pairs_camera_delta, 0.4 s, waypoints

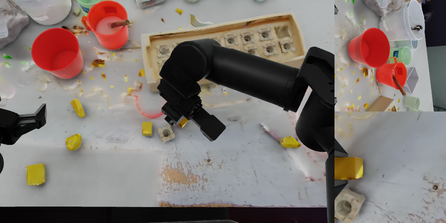R 32 12 846, 1 26 96, -68 71 -19, 32. L -335 -32 684, 19 -62 76, 97 25 -4, 107. Camera 857, -1 -26 -97

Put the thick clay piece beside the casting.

R: position x=+0 y=+0 z=+1 rotation rx=+0.0 ry=+0.0 rz=+0.1 grip=+15
